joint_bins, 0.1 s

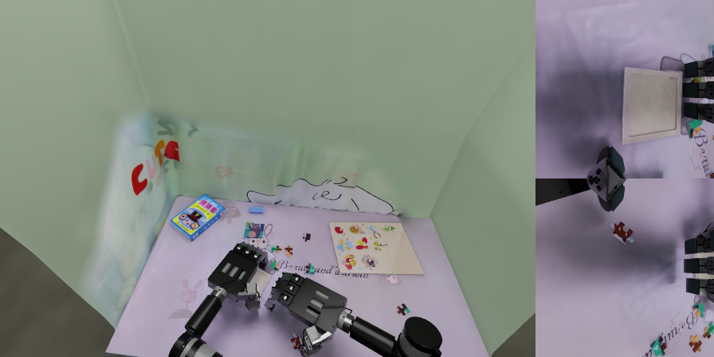R joints 74 -92 -80 -86 -95 -43 75, 253 -91 54, -19 -8 -98, -94 -28 20, 114, tips -111 -40 144, -164 -177 130, -135 -193 126, -109 -213 118. L joints -69 -108 -96 68 -150 -30 0, 378 46 23, -19 -2 -98, 96 20 -19, 114, tips -109 40 145, -158 171 127, -132 192 126, -107 213 120. Torso joints 100. Base. Camera 44 0 885, 71 0 -71, 0 -100 1

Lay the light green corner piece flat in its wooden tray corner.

128 128 128 128 128 128 128 255 128 128 128 128 128 128 128 128 128 128 128 128 127 128 128 128 128 128 128 254 128 128 128 128 128 128 128 128 128 128 128 128 128 128 128 128
